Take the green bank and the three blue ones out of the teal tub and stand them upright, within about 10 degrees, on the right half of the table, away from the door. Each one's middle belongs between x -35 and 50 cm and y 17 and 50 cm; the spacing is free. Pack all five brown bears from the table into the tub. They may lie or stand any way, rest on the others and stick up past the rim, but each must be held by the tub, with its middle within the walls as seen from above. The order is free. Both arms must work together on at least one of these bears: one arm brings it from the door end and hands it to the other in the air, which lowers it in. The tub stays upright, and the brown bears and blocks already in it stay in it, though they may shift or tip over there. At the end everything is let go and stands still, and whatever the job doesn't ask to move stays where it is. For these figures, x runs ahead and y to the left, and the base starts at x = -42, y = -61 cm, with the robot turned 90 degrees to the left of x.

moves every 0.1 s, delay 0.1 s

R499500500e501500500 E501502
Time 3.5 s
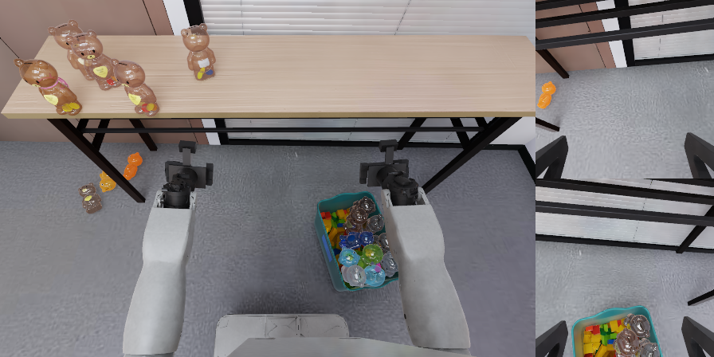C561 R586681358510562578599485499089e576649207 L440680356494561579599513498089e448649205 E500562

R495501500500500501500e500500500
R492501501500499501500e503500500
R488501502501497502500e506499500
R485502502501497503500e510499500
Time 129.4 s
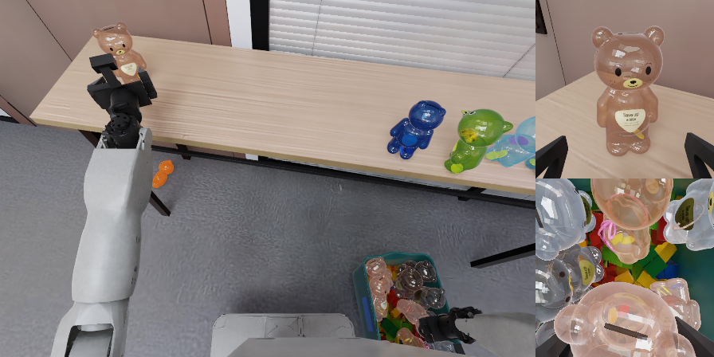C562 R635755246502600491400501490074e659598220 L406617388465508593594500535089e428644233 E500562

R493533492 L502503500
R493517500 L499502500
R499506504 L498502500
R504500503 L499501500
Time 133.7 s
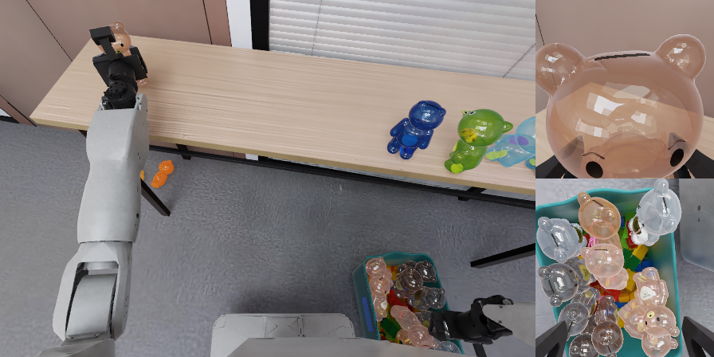C562 R626718246494598480401496511090e670574216 L398618412465509593594500535063e428636254 E500562

R450456536496512505500 L512487464501501500482
R449460536495512504500 L513498456500502500491
R448461537495512505500 L515505454499502500491
R445462539496512505500 L515506453499502500491e506516456
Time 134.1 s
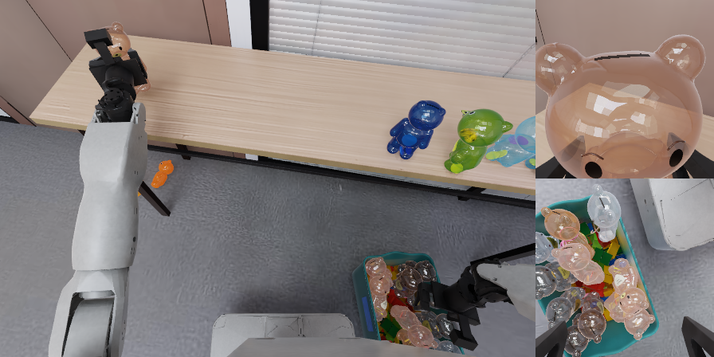C562 R608700259485595474405494531090e671572219 L404612398468509594595500532062e428641243 E500562

R446462539496512505500 L515503453e507515456
R445461539496513505500 L516502453501502500490
R446461539496513504500 L518502454
R446461538496512504500 L517504453500502500490
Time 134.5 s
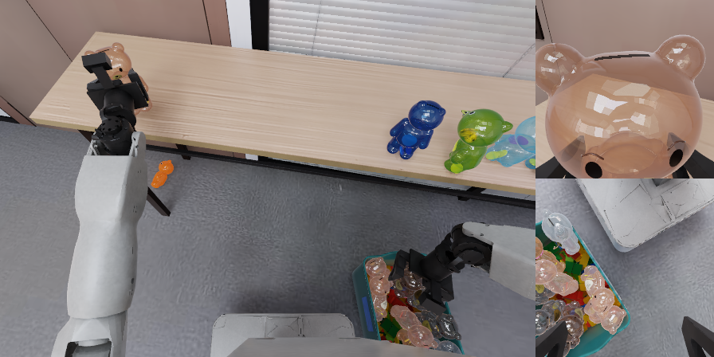C562 R587685273475592470414492550090e668577226 L410612380470508595595500530062e429645226 E500562

R446461538496512505500 L516503454500502500490
R446460538496512505500 L515502454500502500490
R446460538496512505500 L516502455500502500490
R445460537496512505500 L517504456500503499490
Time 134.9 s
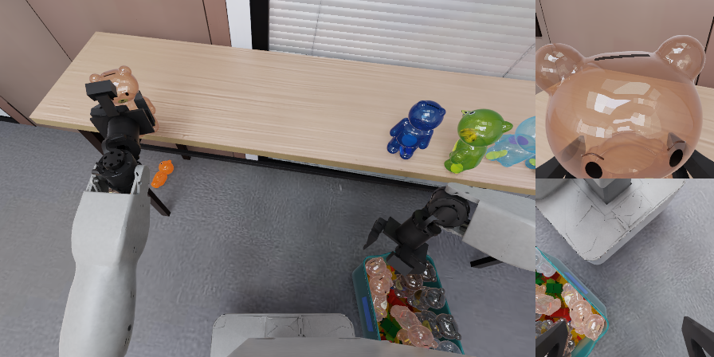C562 R567669287464588469426493566090e663585237 L417612362474508596597500526062e430647208 E500562

R445460536496512505500 L518506458499504499490e508499454
R446461536495513505500 L520507460500506500490e505496454
R446461536495513504500 L523508462500507500490
R444463532495513504500 L527512464500509500490
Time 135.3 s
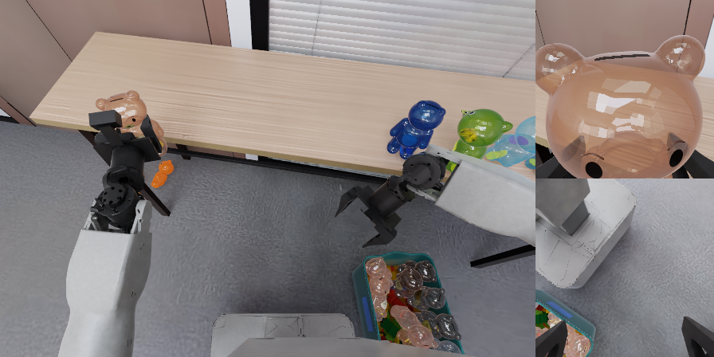C562 R546654301454584471441495580090e655593249 L426614346481509598598499519062e431645191 E500562

R441463527496513505500 L529514466500511500490
R443469518496512505500 L534518467500514501490
R445474512495511505500 L540522467499517501490
R458482505496508504500 L548529469499523500490
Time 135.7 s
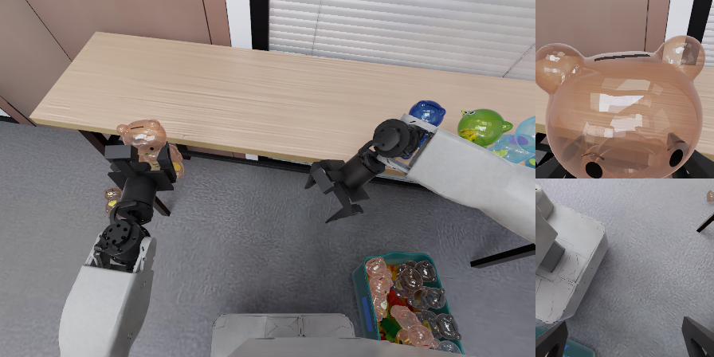C562 R524640310444579475458499591090e644600261 L439620333499509600600499501062e428640174 E500562

R469489501498505503500e484508514 L553533472500526500490
R484495499e493502508 L556537476500528501490
R497497502 L556540479500528501490
L555537481500528501490e476495512
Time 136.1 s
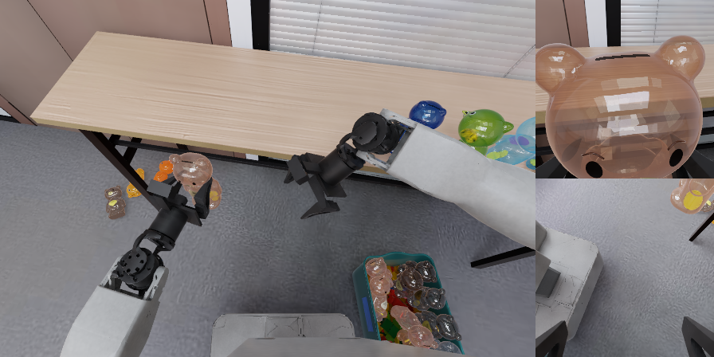C562 R514635310440576476464501593090e638603265 L463631321537508593593498463062e419631165 E500562

L555536482500529501490
L552532484502528501490
L550530486502527501490
L544527490502524501490
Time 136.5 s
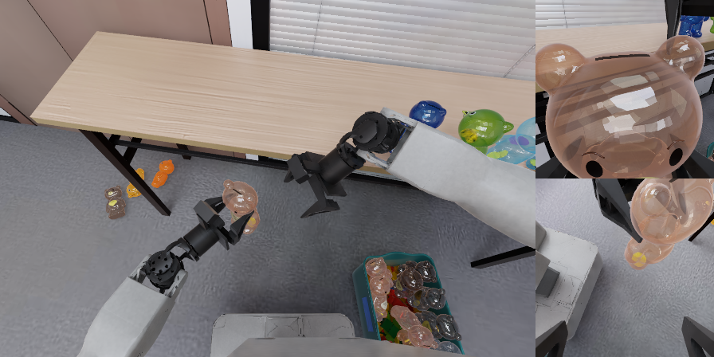C562 R514635310440576476464500593090e638603266 L488647312572509569569498428062e411630173 E500562

L540523492502521500490
L529516497502515500490
L521511499502510500490
L510503501502505500490
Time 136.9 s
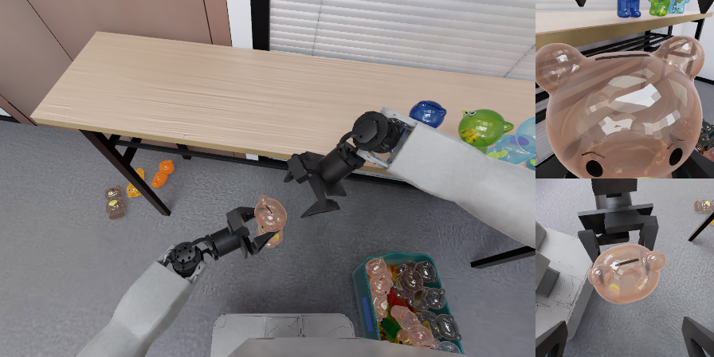C562 R514635310440576476464500593090e638603266 L504658306588509546546498411062e409633184 E500562

L502499503
L499498503
L499498502
L499498502
L499498503
L500498502
L500499502
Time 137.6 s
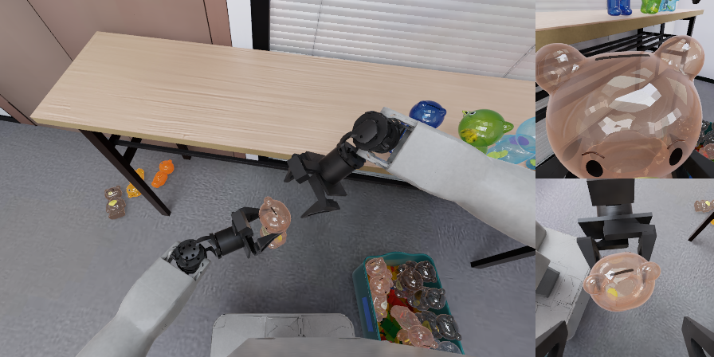C562 R514635310440576476464500593090e638603266 L505659306590509543543499410062e410634186 E500562

hold
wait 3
R491513497
R483524495
R477531492
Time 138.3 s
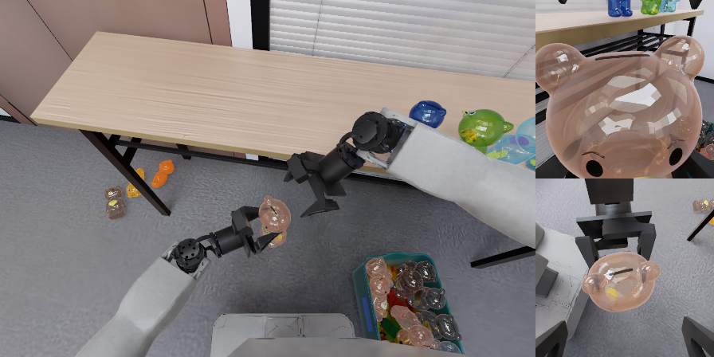C562 R513636311440577478465499594090e637603266 L505658307590509543543499410062e410634186 E500562

R472532489
R476530488
R481526489
R488514492 L502499499
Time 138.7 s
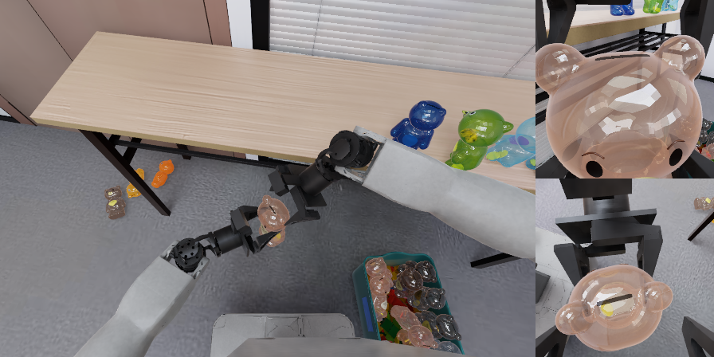C562 R505647309440577478465499594090e632609267 L505658307589510544544500410062e410634187 E500562

R494506496
R498503498500500500491
R499503499500500500491
R499503498500500500482
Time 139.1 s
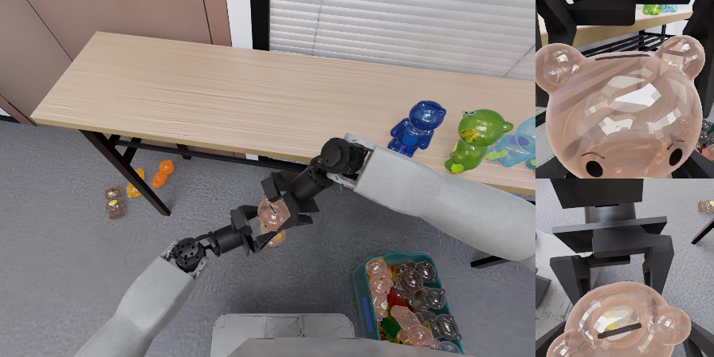C562 R502649307440577477464500593083e629611267 L505658307589509544544500410062e410634187 E500562

R499503499500501500482
R499503499500501500482 L500502499
R499503499500500500482 L500502498
R500503499500500500491 L501501498
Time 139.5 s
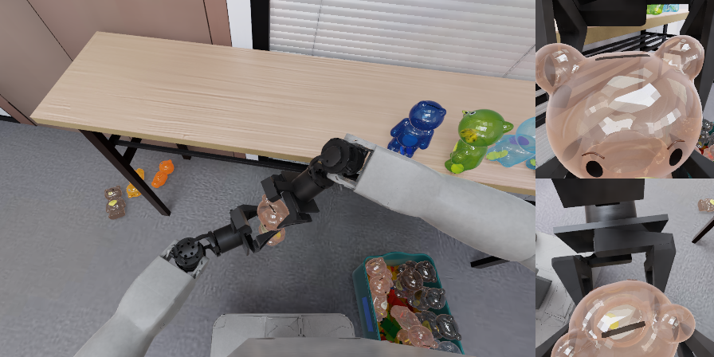C562 R502649307440577477465501594075e629611267 L504658308589509544545500411062e410634187 E500562

R500502500500500500491 L501501498
R500502500500500500491
hold
L500500499499500499530
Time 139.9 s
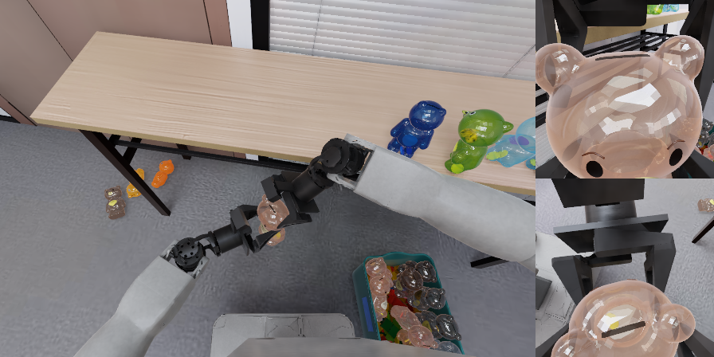C562 R502649307440577477465501594074e629611266 L504658308589509544545500410062e410634187 E500562

L500500499499500499530
L500501501501499500520
L499503502
L499504502
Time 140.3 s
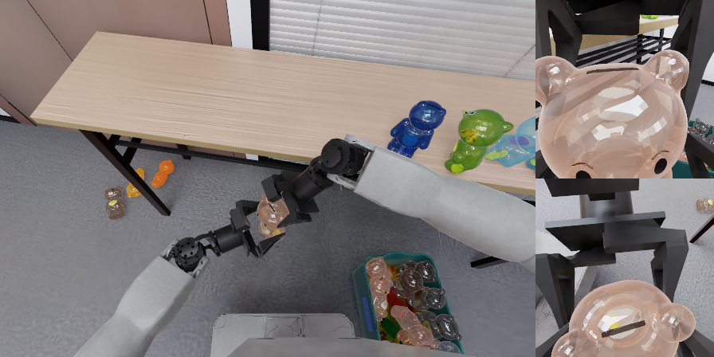C562 R502649307440577478465499594074e629611266 L505657307590508543543500410089e410634187 E500562

L499503502
L499502501
L489500495
L478499490
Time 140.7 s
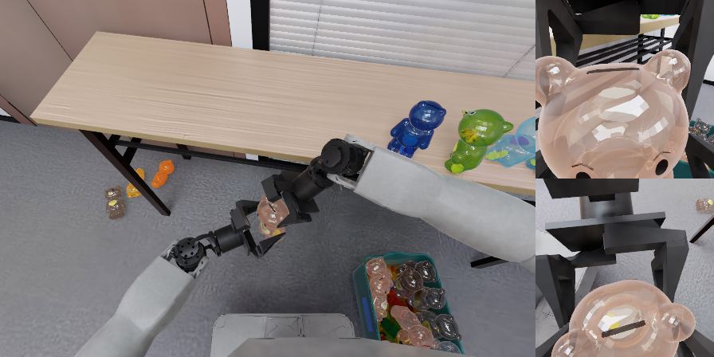C562 R502649307440577478465499594074e630611266 L505657307590508543544500410089e409634186 E500562

R512508494499505498490 L465500483
R524515489498510495490 L458501480
R540525480496514492490e532492469 L459501478
R548530478495517491490e537489462 L463502477
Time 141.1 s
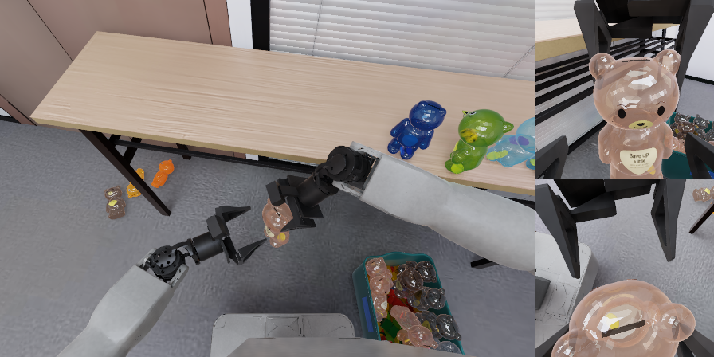C562 R507653305441579482474502597074e634611261 L492655302589507545545500411089e402627180 E500562

R550528480496518491490 L472502481
R547528478495517492490 L479502486
R542526477495515493490 L490502492
R540526478495514493490 L497501496
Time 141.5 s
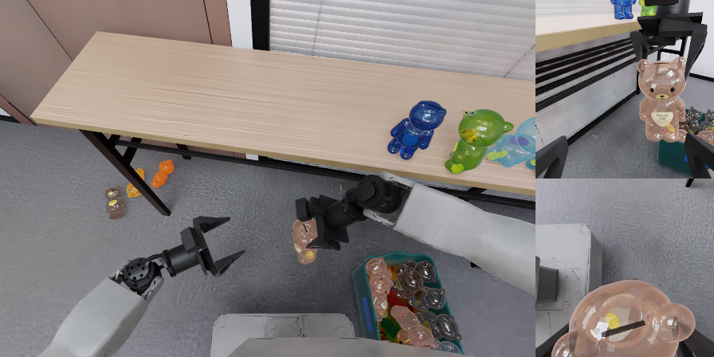C562 R525663298447584492499509600074e646607247 L481655296589509544544500410089e394619175 E500562

R538524479496514493490e521486472
R537523480496514493490e520484475
R537520482496513493490
R535520483496513493490
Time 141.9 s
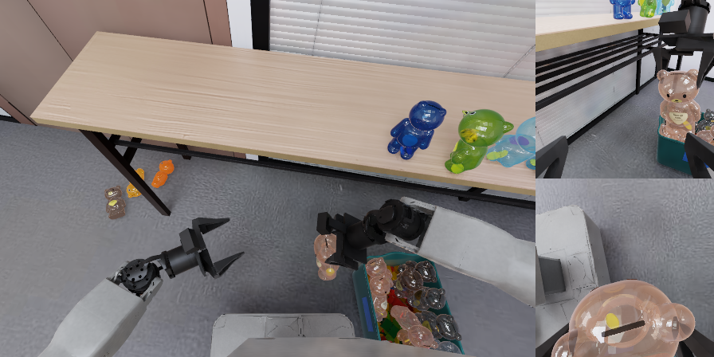C562 R540672292454589498521513597074e654602235 L481655295589508544544499410089e394619174 E500562

R533521481496512494490
R532521480496511494490
R532521480496512494490e513484485
R532520482496512494490e513482488
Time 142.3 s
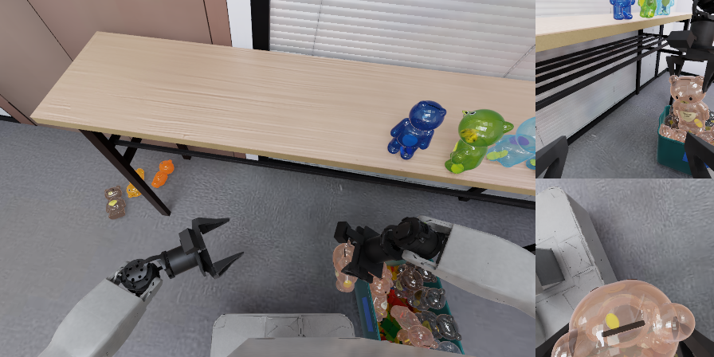C562 R553679286461592502540515591074e659598226 L481655295589508544544499410089e394619174 E500562

R533518484497511494490
R533515491499512494490
R532519483496512494490
R531521479495511494490
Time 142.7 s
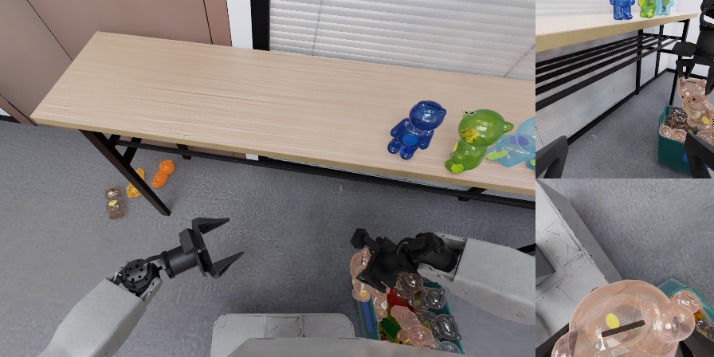C562 R565685282470595505556514582074e663592221 L481655295589508544544499410089e394619174 E500562

R533522481496512494490e508485494
R534521483497513494490e508483497
R538520486497513493490
R539518496499513492490
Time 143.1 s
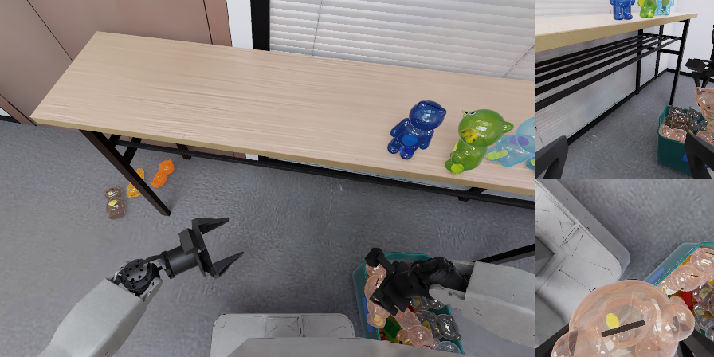C562 R577695271478597501571515569074e666587216 L481655295589508544544499410089e394619174 E500562

R541528487497515492490
R543538474495517492490
R544550471494517492490
R543556475495516492490e494514496
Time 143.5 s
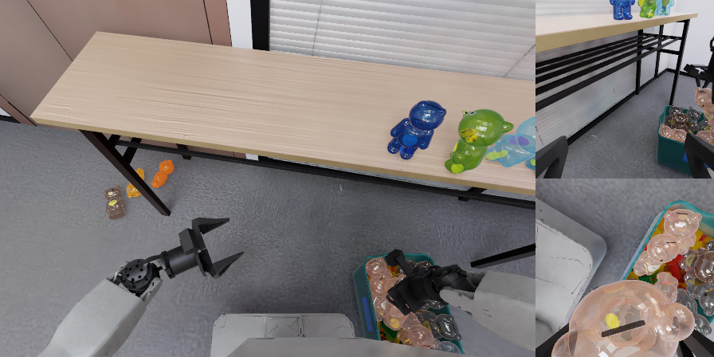C562 R595706269490599503586507551074e666586213 L481655295589508544544499410089e394619174 E500562

R536564482497514493490e488527499
R525566487497511495490
R513567503500508497490
R507571502500506499490
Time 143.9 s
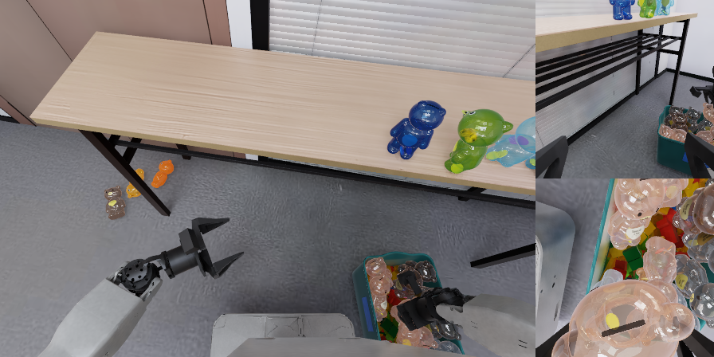C562 R609730258500600497594501534074e662594211 L480657296590508544544499410089e393620175 E500562

R500568500
R496563502
R494545508
R494531510
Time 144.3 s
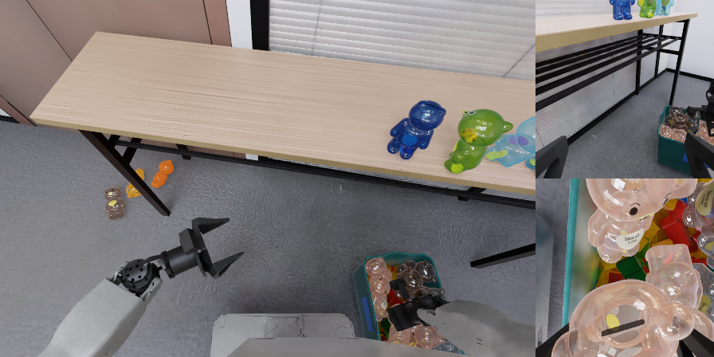C562 R613759257501600496596500529074e650613212 L480657296590508544544499410089e393620175 E500562

R495514509
R501504509
R503500508
R502499508
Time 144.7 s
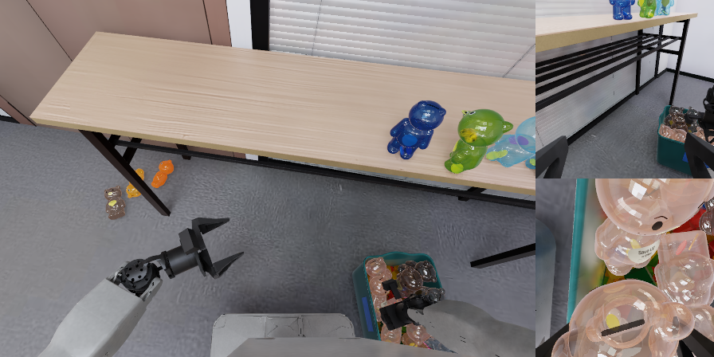C562 R610765257499600496596502529074e645618213 L480657296590508544544499410089e393620175 E500562

R502499508
R502499508
R501500506
R501500503
